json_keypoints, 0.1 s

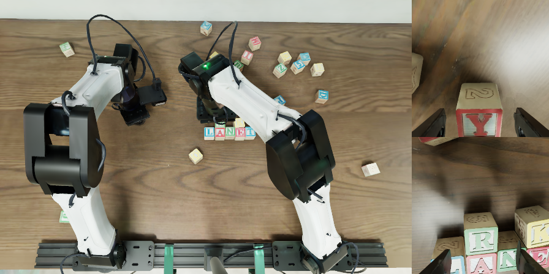R 369 -20 63, 4 -17 -99, 0 -99 17, 48. L 391 226 29, 0 0 -100, -90 -44 0, 54. Camera 62 34 787, 32 -2 -95, 0 -100 2
{"right": {"points": [363.8, -0.2, 180.9, 368.7, 13.5, 57.0, 368.4, -53.9, 68.4]}, "left": {"points": [390.7, 226.4, 149.3, 358.2, 209.7, 29.2, 424.3, 242.1, 29.3]}}

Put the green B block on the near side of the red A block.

{"right": {"points": [372.2, -10.3, 212.4, 391.4, 13.6, 89.9, 381.4, -63.8, 98.4]}, "left": {"points": [390.6, 226.2, 149.3, 357.7, 209.3, 29.2, 424.6, 242.1, 29.3]}}
